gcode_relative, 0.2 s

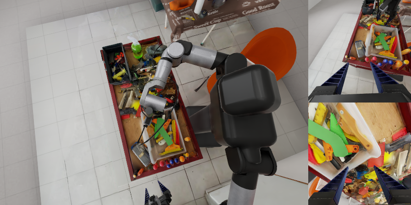R 390 -66 103, 3 4 -100, 93 -37 1, 81. L 397 354 220, 35 -66 -66, -88 -47 0, 70. Camera 388 120 1060, -1 -25 -97, -100 3 1

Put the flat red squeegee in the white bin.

T1 G91 G1 X32.5 Y-29.5 Z-12.1 A-6.0 B-1.5 C0.9 S90.7
T2 G91 G1 X0.0 Y0.0 Z0.0 A0.0 B0.0 C0.0 S70.9
